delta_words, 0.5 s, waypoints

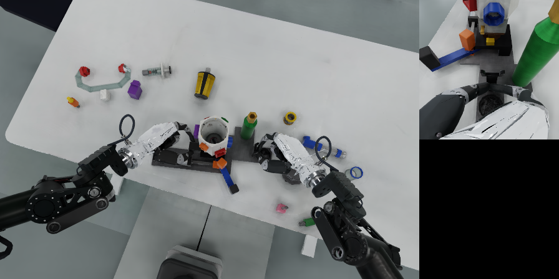R 104 715 169, -78 62 9, 11 -1 99, 0, tips -1 116 194, -2 150 200, -11 117 143, -31 122 144, -48 129 144. L -56 692 178, 86 49 -13, 14 0 99, 20, tips 26 106 197, 28 157 205, 31 119 145, 50 121 142, 66 128 140. Camera 760, -2 96 27, 100 2 0

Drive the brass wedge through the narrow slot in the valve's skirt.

R right 11 up 2 near 1 tipaway 0t500500500i500500500 L right 0 tipaway 0 open 9t500500500r500500500
